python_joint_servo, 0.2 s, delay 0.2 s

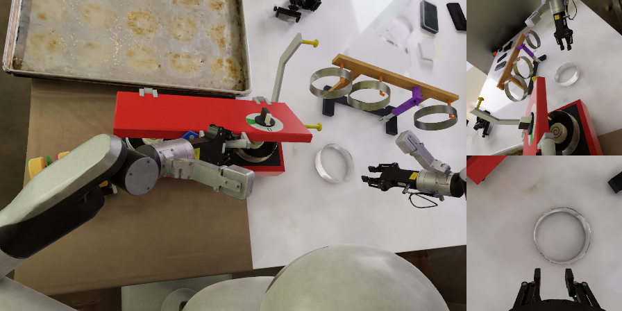R joints 62 113 -57 -106 48 40 65, 321 -450 136, 36 30 -88, 66 -75 1, 34. L joints -67 56 45 -125 -35 35 -47, 368 -2 265, 31 -83 -46, -81 3 -59, 19. Camera 153 203 864, 29 -31 -91, -11 -95 29
right.servo_j([1.077, 1.969, -0.999, -1.843, 0.835, 0.700, 1.142])
right.gripper.move(0.034)
left.servo_j([-1.177, 0.971, 0.790, -2.181, -0.616, 0.618, -0.821])
left.gripper.move(0.019)

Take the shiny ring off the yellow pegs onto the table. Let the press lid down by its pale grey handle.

left.servo_j([-1.120, 1.000, 0.787, -2.227, -0.644, 0.627, -0.786])
left.gripper.move(0.000)
